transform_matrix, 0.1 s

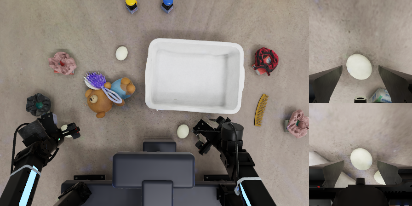R 222 -207 26, 33 23 -92, -78 61 -12, 75. L 204 364 24, 18 2 -98, -36 93 -4, 74. Camera 304 16 853, 2 -1 -100, 1 -100 2
right matrix: -0.535 -0.779 0.327 0.222 -0.755 0.614 0.229 -0.207 -0.379 -0.124 -0.917 0.026; gripper: 0.075
left matrix: -0.917 -0.356 0.181 0.204 -0.358 0.933 0.023 0.364 -0.177 -0.044 -0.983 0.024; gripper: 0.074

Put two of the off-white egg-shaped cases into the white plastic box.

right matrix: -0.523 -0.782 0.338 0.224 -0.761 0.608 0.229 -0.207 -0.384 -0.137 -0.913 0.019; gripper: 0.074
left matrix: -0.914 -0.357 0.191 0.206 -0.359 0.933 0.024 0.364 -0.187 -0.047 -0.981 0.016
